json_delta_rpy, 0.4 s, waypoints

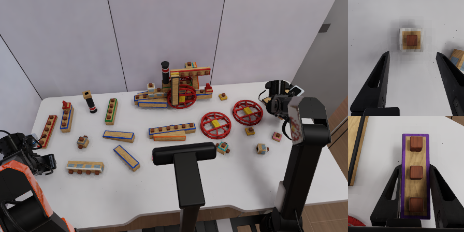R 420 -507 43, 38 -66 -65, -87 -50 0, 31. L 268 452 56, 49 10 -87, 20 -98 0, 55. Camera -175 45 830, 62 -7 -78, -11 -99 0

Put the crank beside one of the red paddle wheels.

{"right": {"position": {"x": -18.1, "y": 23.8, "z": -20.4}, "rotation": {"roll": 0.4, "pitch": -0.6, "yaw": 1.1}, "grip": 0.00}, "left": {"position": {"x": -0.1, "y": -0.1, "z": 0.2}, "rotation": {"roll": 0.0, "pitch": 0.0, "yaw": -0.1}, "grip": 0.56}}
